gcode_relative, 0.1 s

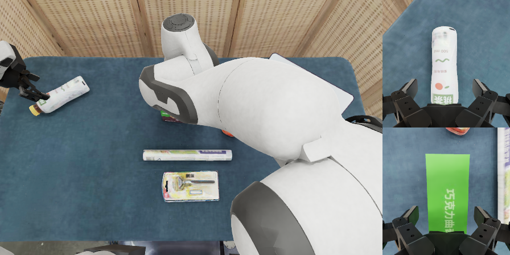R 547 45 127, -3 -2 -100, -100 6 2, 85. L 563 538 119, 23 -29 -93, -77 -64 0, 85. Camera 144 -4 855, 39 2 -92, 7 -100 1

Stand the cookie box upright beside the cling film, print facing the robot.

T1 G91 G1 X0.0 Y0.3 Z-0.2 A0.0 B0.0 C0.0 S84.9
T2 G91 G1 X0.0 Y0.0 Z0.0 A0.0 B0.0 C0.0 S84.6
